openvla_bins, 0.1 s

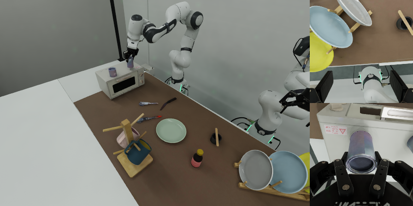R -208 -357 1158, -27 54 80, -68 48 -55, 56. L 579 67 585, 0 74 67, -59 -54 60, 87. Camera 787, 0 -75 -66

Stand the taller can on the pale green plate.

140 142 117 128 118 119 48 128 128 128 128 128 128 253
